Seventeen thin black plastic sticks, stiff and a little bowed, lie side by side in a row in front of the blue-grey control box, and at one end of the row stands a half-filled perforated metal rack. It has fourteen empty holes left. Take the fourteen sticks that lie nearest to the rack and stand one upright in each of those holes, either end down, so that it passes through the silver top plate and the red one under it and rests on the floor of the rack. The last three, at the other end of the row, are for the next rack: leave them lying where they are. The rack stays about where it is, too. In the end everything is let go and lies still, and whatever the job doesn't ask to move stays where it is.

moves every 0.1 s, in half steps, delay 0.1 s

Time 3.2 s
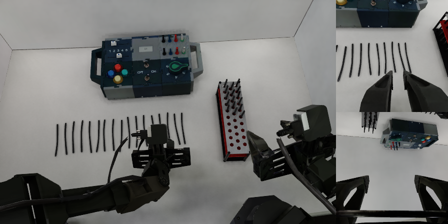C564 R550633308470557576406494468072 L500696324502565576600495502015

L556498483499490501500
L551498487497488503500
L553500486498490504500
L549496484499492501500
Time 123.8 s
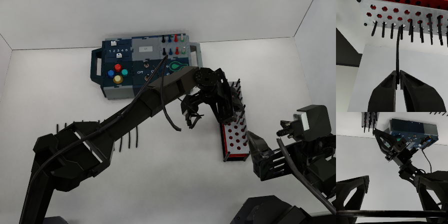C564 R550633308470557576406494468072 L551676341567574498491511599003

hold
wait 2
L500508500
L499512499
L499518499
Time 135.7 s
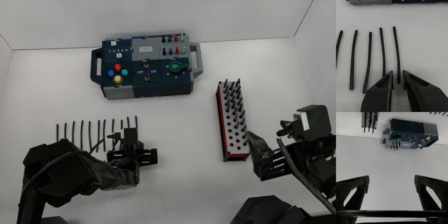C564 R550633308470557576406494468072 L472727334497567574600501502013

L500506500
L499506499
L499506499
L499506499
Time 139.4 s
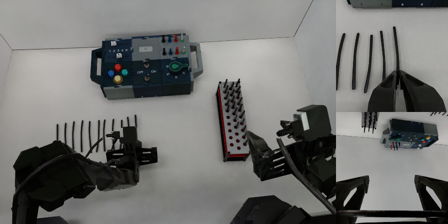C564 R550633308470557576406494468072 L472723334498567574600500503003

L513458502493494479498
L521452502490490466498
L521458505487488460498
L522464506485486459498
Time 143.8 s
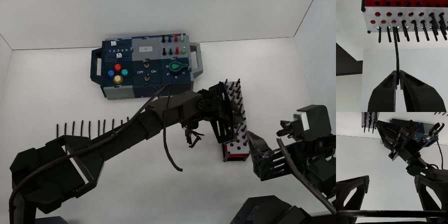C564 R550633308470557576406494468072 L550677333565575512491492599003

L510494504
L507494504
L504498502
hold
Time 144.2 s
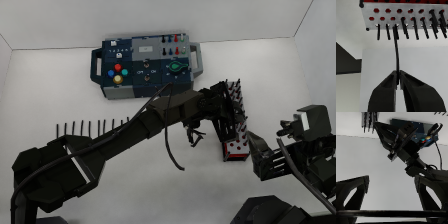C564 R550633308470557576406494468072 L552677333566574512491492599003

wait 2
L499508501
L500512500
L499518499
L497520497
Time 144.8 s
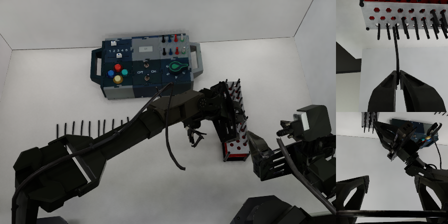C564 R550633308470557576406494468072 L552677334567574512490492599003

L496524496
L494528497
L493522496
L493516496
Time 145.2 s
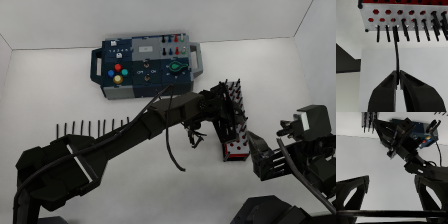C564 R550633308470557576406494468072 L552679334567573513490492599003

L493514496
L496512496
L494510497
L496510496
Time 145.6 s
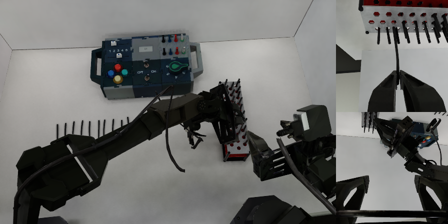C564 R550633308470557576406494468072 L552680333567574512490492599003

L497506497
hold
hold
hold
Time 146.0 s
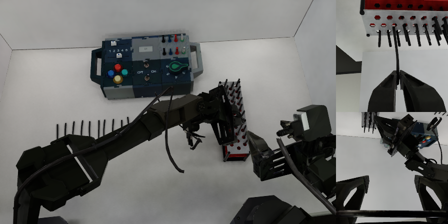C564 R550633308470557576406494468072 L551681333566574512491492599003

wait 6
L500502503
L501508501
L501514501
L500518503
L499518501
L499512501
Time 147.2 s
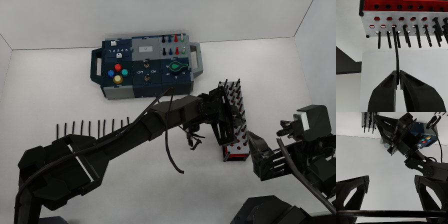C564 R550633308470557576406494468072 L552683333566574512491492599003

L499508501
L500504503
L499506501
hold
L500504503
hold
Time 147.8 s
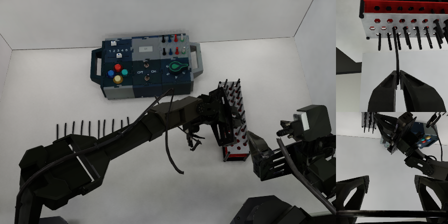C564 R550633308470557576406494468072 L552684333566574512491492599003

hold
hold
hold
L500510503
L500518503
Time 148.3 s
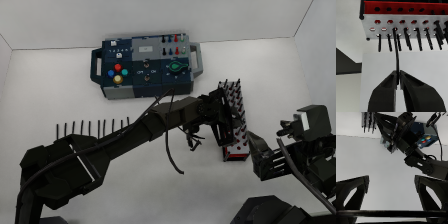C564 R550633308470557576406494468072 L552684333566574512491492599003

L499524501
L499528501
L497532500
L499532501
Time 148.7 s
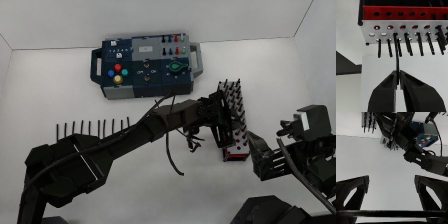C564 R550633308470557576406494468072 L552689333566574512491492599003

L499536501
L497538500
L497530500
L497524500
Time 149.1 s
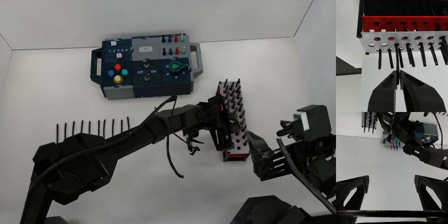C564 R550633308470557576406494468072 L552694333566574512491492599003

L499522501
L497520500
L497520500
L497516500
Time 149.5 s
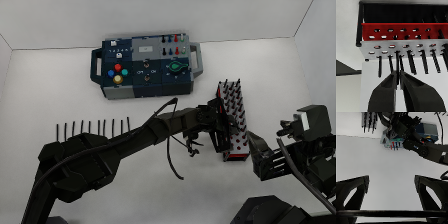C564 R550633308470557576406494468072 L552698333566574512491492599003

L497514500
L497516500
L497518500
L497512500
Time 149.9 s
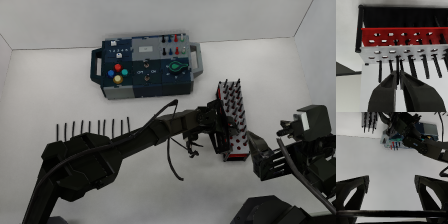C564 R550633308470557576406494468072 L552700333566574512491492599003

L497506500
hold
hold
L499500501501500501514
L499500501501500501507
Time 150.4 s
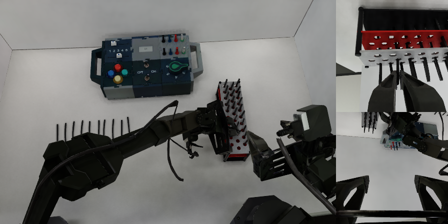C564 R550633308470557576406494468072 L552701333566574512491492599005

hold
hold
L490494498501500501505
L482486498503502500505
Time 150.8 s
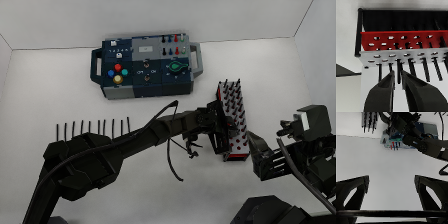C564 R550633308470557576406494468072 L551702333566575512491492599010

L459484498511508506500
L442478503521514508500
L431492505528518512500
L425506505531520515500
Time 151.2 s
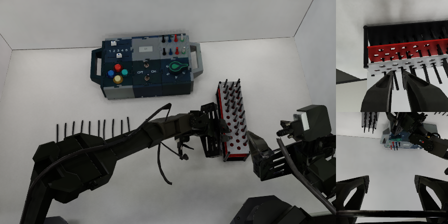C564 R550633308470557576406494468072 L543703332562577513500483599013

L422516505532522516500
L422516505533522518500
L443508504522514512500
L443506504522514512500
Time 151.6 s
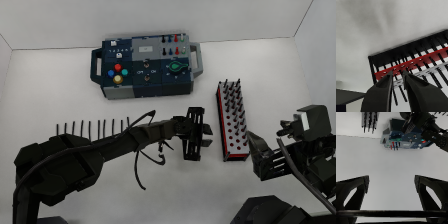C564 R550633308470557576406494468072 L530708331556581519515468593013

L435510501527516513500
L443508504522512512500
L440508504524514513500
L433512503528518518500
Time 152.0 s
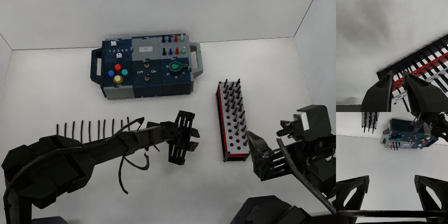C564 R550633308470557576406494468072 L521712331551583524528458586013

L450506503521512513500
L448506503519512515500
L439508503526518519500
L426512504531522523500
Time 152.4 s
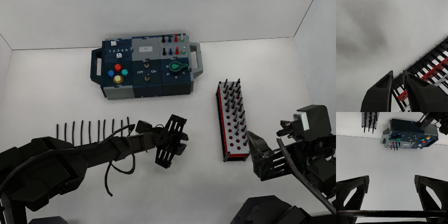C564 R550633308470557576406494468072 L511715330545584531541450576013

L425508505532520525500
L424506504530520526500
L426504504530520529500
L429500504529520530500
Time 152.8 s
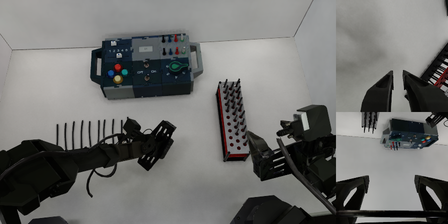C564 R550633308470557576406494468072 L498717330536584540559446560013

L432498504529518530500
L433496503526516530500
L435496504527516532500
L440494504526518533500
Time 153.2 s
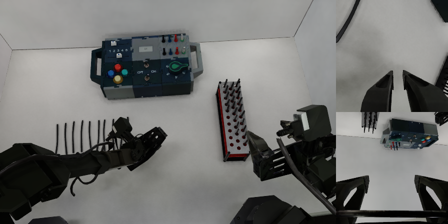C564 R550633308470557576406494468072 L487717330526582550575450543013

L442494503525518535500
L446494501523518536500
L449494502523518536500
L452496502522518537500
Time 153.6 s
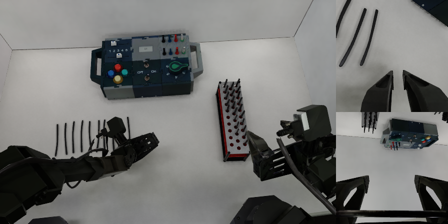C564 R550633308470557576406494468072 L477716331515579560588462528013

L455502502520518539500
L458506502520516539500
L459514498519516540500
L463522496515516539500
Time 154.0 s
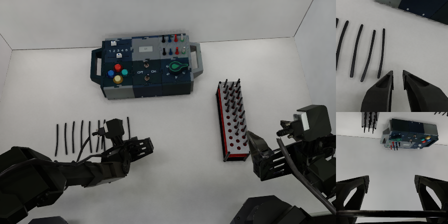C564 R550633308470557576406494468072 L470716332504573569597480516013

L470528498512514536500
L476526501509512530500
L482520498507510521500
L490518498502506514500
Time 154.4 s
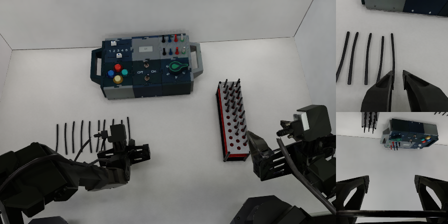C564 R550633308470557576406494468072 L466719333497568573599495509013

L493520498501506510500
L497524500500504508500
L500522503501504507500
L501518504503504506500
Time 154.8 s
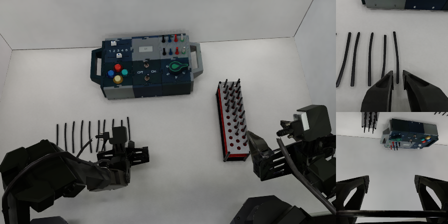C564 R550633308470557576406494468072 L465722333495568573600499507013

L501510504
L503506503
L503504503
L503504500
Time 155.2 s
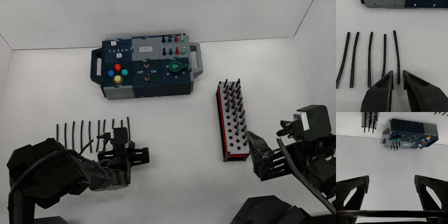C564 R550633308470557576406494468072 L465723333495567574600501506013

L503504500
hold
hold
hold
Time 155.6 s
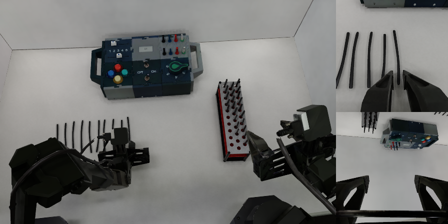C564 R550633308470557576406494468072 L465724333495567574600501505013

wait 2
L500506500
L500510500
L501514499
L501516499
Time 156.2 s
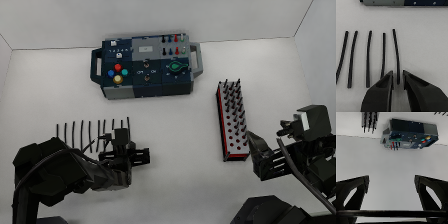C564 R550633308470557576406494468072 L466725333495567574600501505013

L501518499
L500514500
L500506500
hold
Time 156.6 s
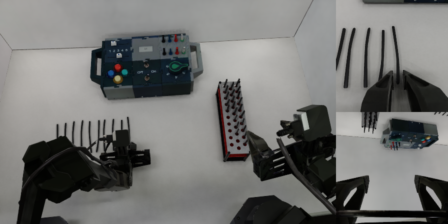C564 R550633308470557576406494468072 L466727333496566575600501505013

L499504499
L499504499
L499504499
L500504497
L497504497
hold
hold
L499504499
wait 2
L499504499
hold
L499504499
L499504499497500500486
L499504499497500500486
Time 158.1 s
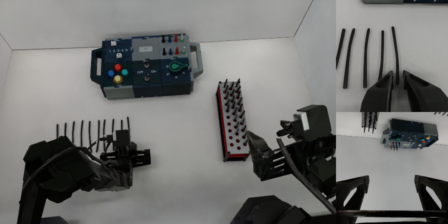C564 R550633308470557576406494468072 L466727334495566575600501505004

L499504499
L500504497
L500504497
L500504497
L500498497
L500490497
L500480497
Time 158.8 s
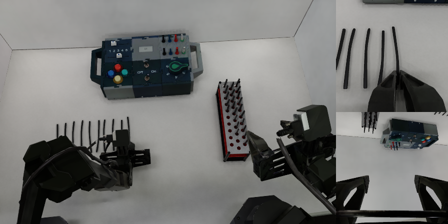C564 R550633308470557576406494468072 L466727334496567574600501505003

L499470499
L499474499
L496480498
L496488498
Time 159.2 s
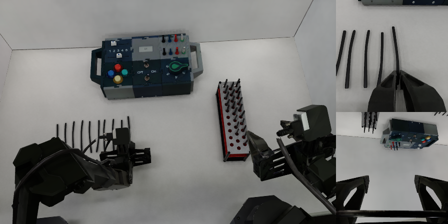C564 R550633308470557576406494468072 L466725333496568573600500505003

L494490500
L496490498
L497490500
L497492500
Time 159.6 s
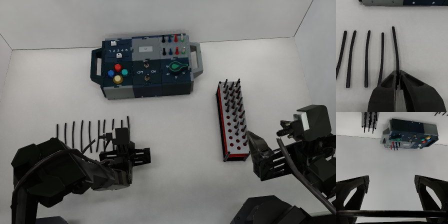C564 R550633308470557576406494468072 L466724333496568574600500505003

L497496500
L497496500
hold
hold
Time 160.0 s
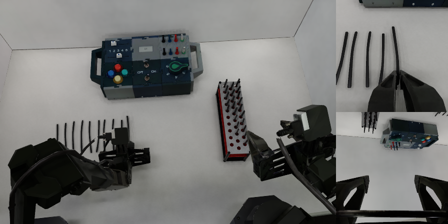C564 R550633308470557576406494468072 L466723333496567574600500505003

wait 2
L503486500500498497498
L506474500499498493498
L521458496498494477498
L530454491494492464498
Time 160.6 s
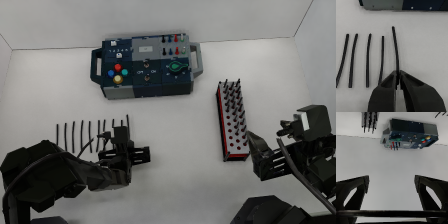C564 R550633308470557576406494468072 L467719333498568574600496506003

L534458487490488457498
L536464488488488459498
L537472487485488459498
L537476484484490460498
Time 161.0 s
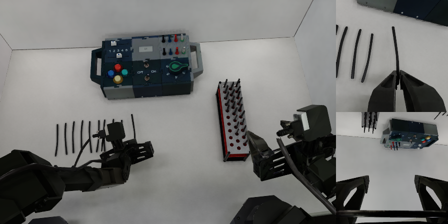C564 R550633308470557576406494468072 L474712331511571569595471515003

L539480480481490460498
L542482480480490461498
L543484481478488463498
L544484483477488464498
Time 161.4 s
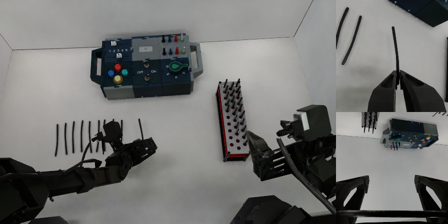C564 R550633308470557576406494468072 L481709326524575562583452526003

L551480487477488464498
L560474493478488463498
L564468497477486464498
L565466499477488464498
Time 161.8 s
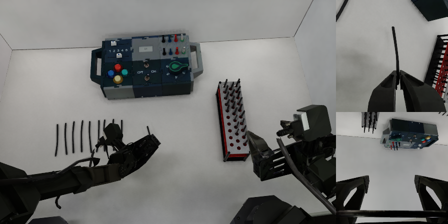C564 R550633308470557576406494468072 L489706323535577553568440542003

L571462499475488465498
L572460500475488468498
L578456503474488467498
L579454505471486467498
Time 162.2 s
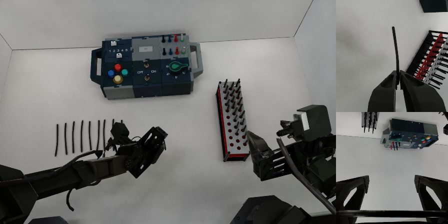C564 R550633308470557576406494468072 L499700323545577545551437558003

L585452505470484468498
L588450505468484469498
L589452507470486474498
L588454508469488477498
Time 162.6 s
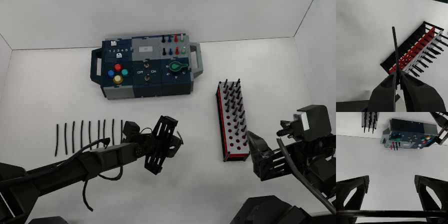C564 R550633308470557576406494468072 L512691323555575536530442576003

L590452508468488478498
L593446508467486479498
L597444507465486481498
L599444505467486482498
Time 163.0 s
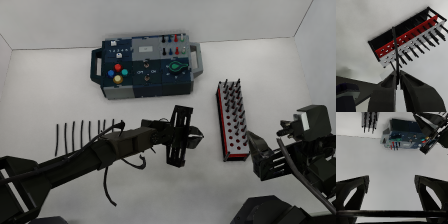C564 R550633308470557576406494468072 L527683324562574526514456589003

L595452507466484485498
L585462508469484488498
L565474507476490492498
L556484507479490495498
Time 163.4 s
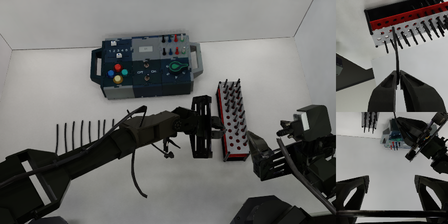C564 R550633308470557576406494468072 L540676325565574519502474596003

L551490510482490495498
L548492507485490495498
L541492505487492495498
L535492505489494497498
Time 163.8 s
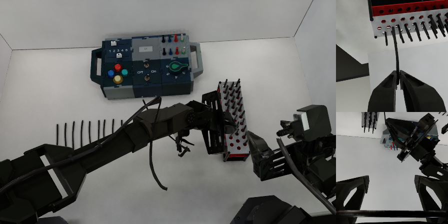C564 R550633308470557576406494468072 L546675327565574516495483598003

L525492503493496498498
L523496503494498497498
L524502502494498497498
L525502503494496497498
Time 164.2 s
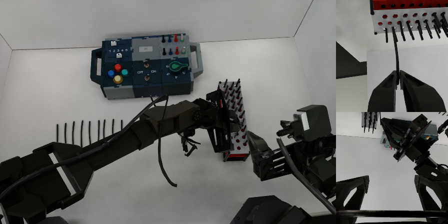C564 R550633308470557576406494468072 L549676328565575515492487599003

L524502502494496497498
L521500499
L517496500
L514492500
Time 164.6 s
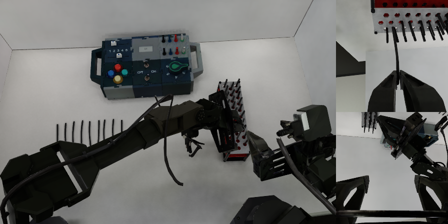C564 R550633308470557576406494468072 L550678328565575514491489599003

L511492500
L510494502
L508492500
L506496500
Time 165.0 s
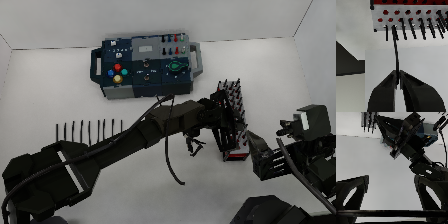C564 R550633308470557576406494468072 L551677328566574514491489599003

hold
hold
hold
hold
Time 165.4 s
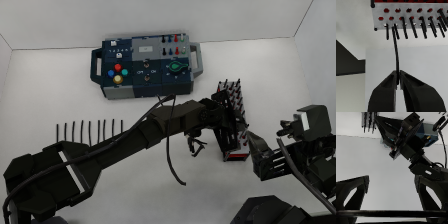C564 R550633308470557576406494468072 L552677328566574514491489599003

hold
L499508501
L499514501
L499516501
L496518501
L494522500
